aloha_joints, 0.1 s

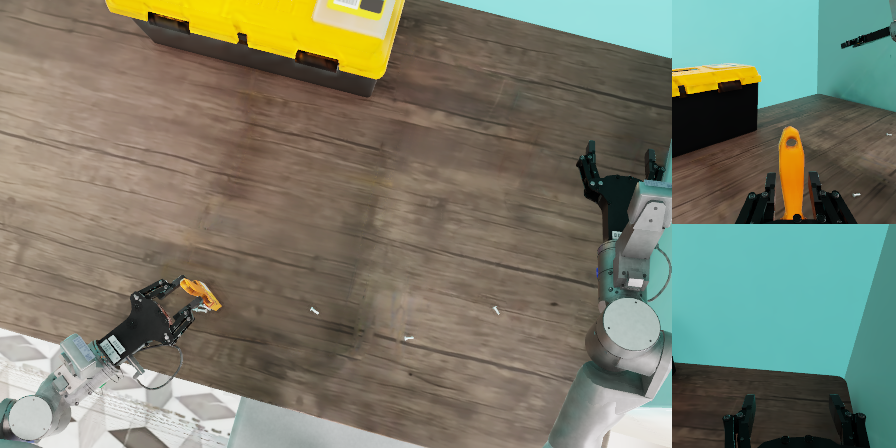R joints 12 9 2 -115 3 51 9, 576 -238 255, 95 12 -27, 12 -99 0, 70. L joints 63 30 -24 -112 -42 -35 -46, 257 287 146, 80 -59 3, -59 -81 -2, 30. Camera 167 43 1325, 20 5 -98, 26 -97 0
[1.105, 0.520, -0.413, -1.946, -0.726, -0.611, -0.795, 0.43, 0.201, 0.158, 0.037, -2.012, 0.046, 0.889, 0.162, 1.00]

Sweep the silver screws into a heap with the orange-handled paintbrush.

[1.119, 0.515, -0.447, -2.017, -0.727, -0.556, -0.773, 0.00, 0.201, 0.158, 0.037, -2.012, 0.046, 0.889, 0.162, 1.00]
